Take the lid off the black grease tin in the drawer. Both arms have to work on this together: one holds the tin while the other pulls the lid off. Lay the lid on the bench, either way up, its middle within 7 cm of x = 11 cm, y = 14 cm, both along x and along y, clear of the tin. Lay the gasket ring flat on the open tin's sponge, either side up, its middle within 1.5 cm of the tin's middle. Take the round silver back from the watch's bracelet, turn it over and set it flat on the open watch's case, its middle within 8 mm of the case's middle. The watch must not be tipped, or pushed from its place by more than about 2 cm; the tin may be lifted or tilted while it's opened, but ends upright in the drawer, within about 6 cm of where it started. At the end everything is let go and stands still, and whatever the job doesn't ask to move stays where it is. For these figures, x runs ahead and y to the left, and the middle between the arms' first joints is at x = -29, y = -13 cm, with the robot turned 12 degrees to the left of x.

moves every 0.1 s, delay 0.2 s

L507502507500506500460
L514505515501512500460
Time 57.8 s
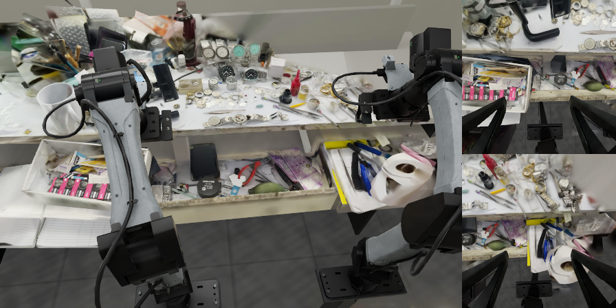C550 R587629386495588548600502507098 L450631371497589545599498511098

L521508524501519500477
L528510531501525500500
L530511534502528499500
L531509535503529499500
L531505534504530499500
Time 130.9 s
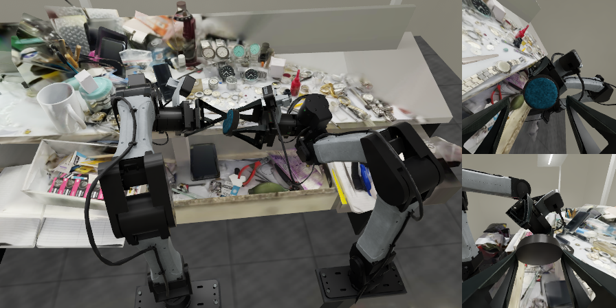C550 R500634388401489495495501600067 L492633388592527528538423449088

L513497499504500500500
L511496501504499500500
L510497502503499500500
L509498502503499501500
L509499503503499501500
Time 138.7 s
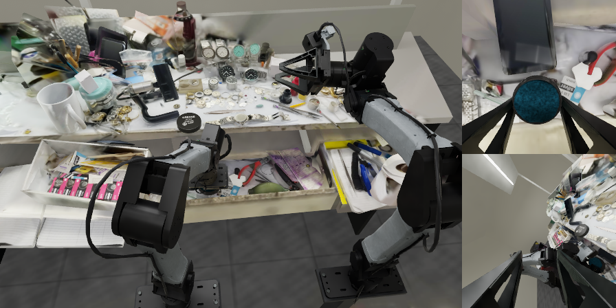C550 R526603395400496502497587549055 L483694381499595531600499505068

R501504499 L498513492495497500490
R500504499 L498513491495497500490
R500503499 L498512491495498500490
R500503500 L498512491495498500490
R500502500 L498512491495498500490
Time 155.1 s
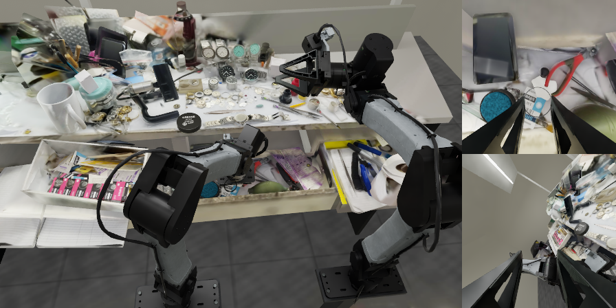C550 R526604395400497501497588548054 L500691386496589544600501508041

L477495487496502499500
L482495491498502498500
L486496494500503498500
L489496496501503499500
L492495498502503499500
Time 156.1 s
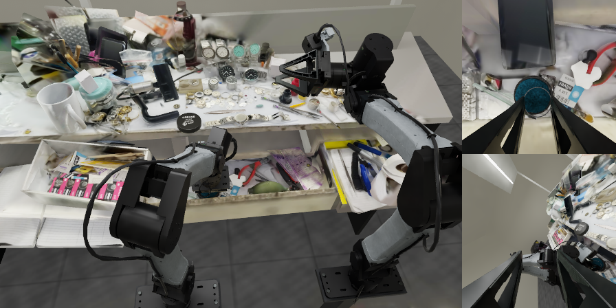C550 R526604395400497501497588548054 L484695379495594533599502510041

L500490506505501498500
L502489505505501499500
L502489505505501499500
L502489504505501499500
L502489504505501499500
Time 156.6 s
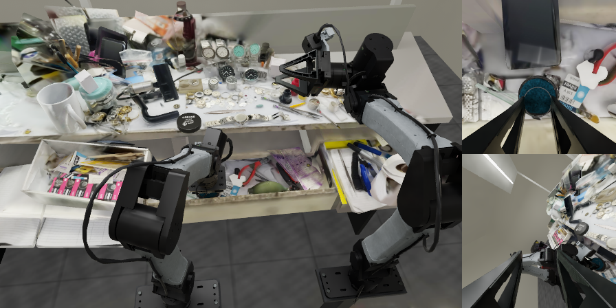C550 R526604395400497501497588548054 L482695379495594533600501510041

L502489504505501499500
L502490504505501499500
L502489505505501499500
L502491504505501499500
L501493504504501499500
L501493503504501499500
L502493503503501499500
L501493503503501499500
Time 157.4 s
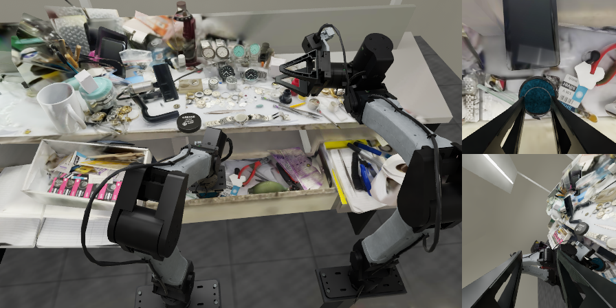C550 R526604395400497501497588548054 L482694379496594535600501509041

L501493503503501499500
L502493503503501499500
L501493503503500499500
L501493503503500499500
L501493503503500499500
L501493503503500499500
L501493503503500499500
L501494503503500499500
L501496503
L501498502
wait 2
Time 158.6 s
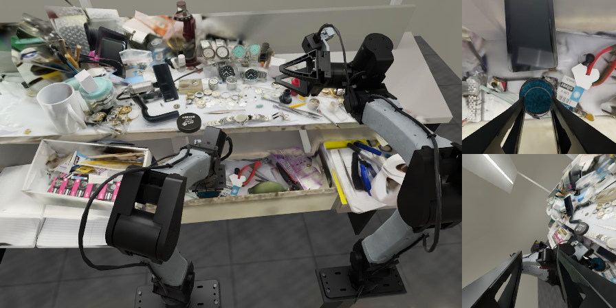C550 R526604395400497501497588548054 L483692380497593537600500509041

L500502500
L499504499
L498505498
L498507498
L499507500
L500508501
L500509502
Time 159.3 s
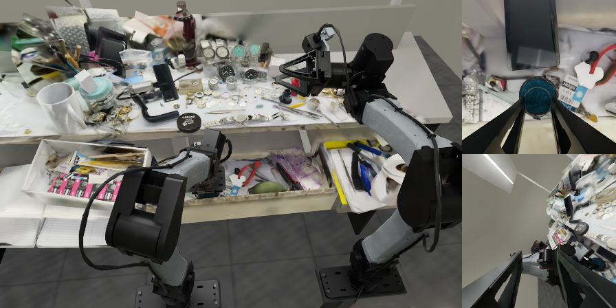C550 R526604395400497501497588548054 L482694379496593537600500509041

L500508502
L500510501
L500512500
L499515499
L500500500500500500500
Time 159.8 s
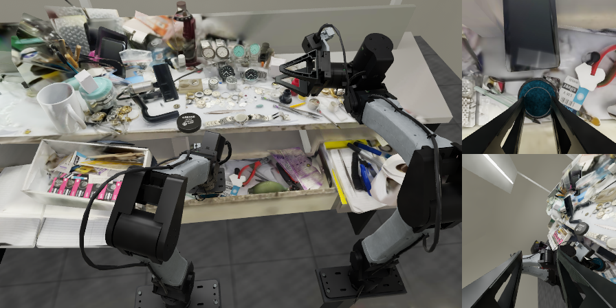C550 R526604395400497501497588548054 L482695380497592539600499509041

L500500500500500500500
hold
hold
L500500500500500500514
L500500500500500500512
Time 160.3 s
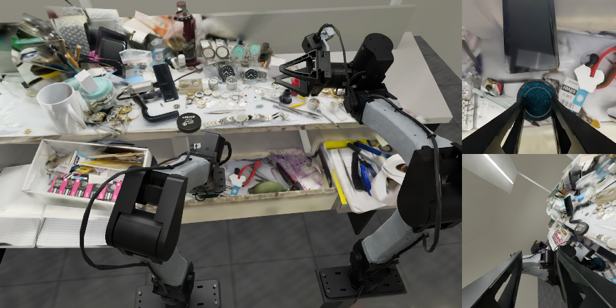C550 R526604395400497501497588548054 L483696381498591540600499509041

L500500500500500500506
hold
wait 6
L500487498
L500473496
L501452491
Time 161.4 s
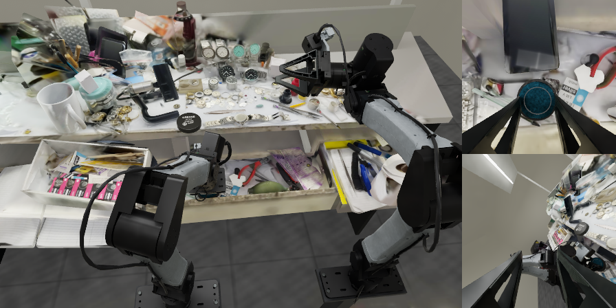C550 R526604395400497501497588548054 L482695380498591540600499509053

L502438489
L500438484
L499447478495499502500
L498472478492499502500
L497491482492499503500
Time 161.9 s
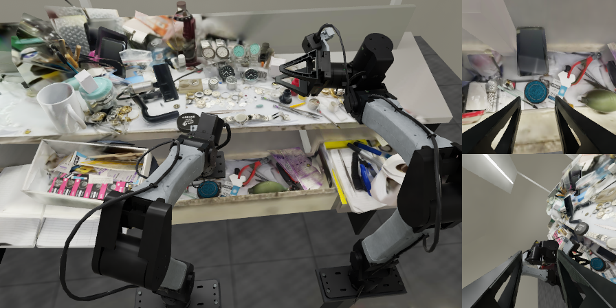C550 R526604395400497501497588548054 L483674380499589546600496508053

L496503486493499503500
L497503491495499502500
L499501496497499501500
L499500498
hold
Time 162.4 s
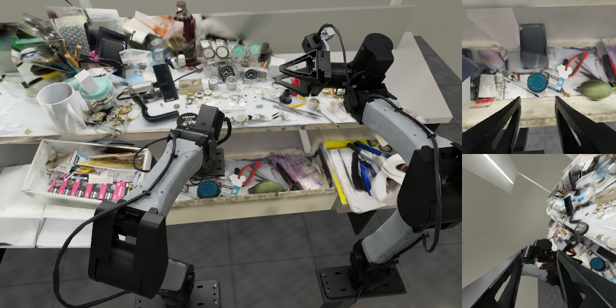C550 R526604395400497501497588548054 L483669376498591541600498508053

hold
hold
hold
hold
hold
hold
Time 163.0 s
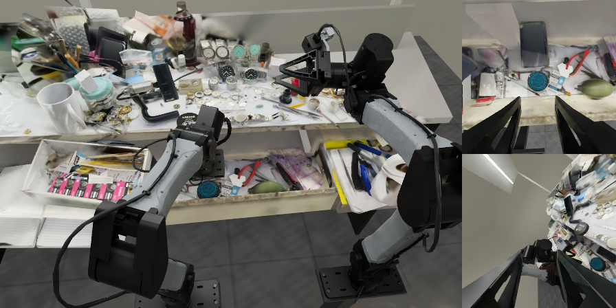C550 R526604395400497501497588548054 L482669375498592540600498508053

hold
hold
hold
hold
hold
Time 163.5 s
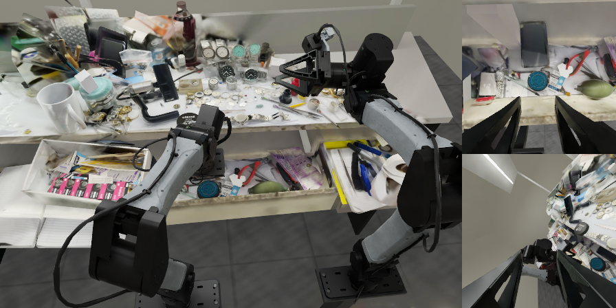C550 R526604395400497501497588548054 L482669375498592540600498509053

hold
hold
hold
hold
hold
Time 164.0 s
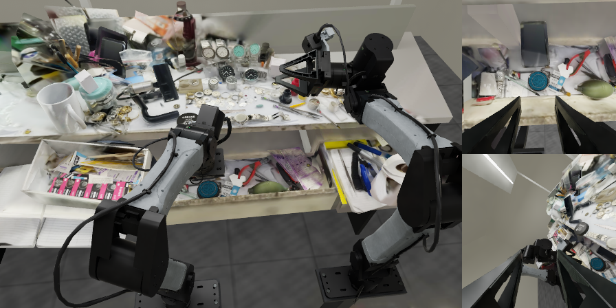C550 R526604395400497501497588548054 L482669375498592540600499509053

done
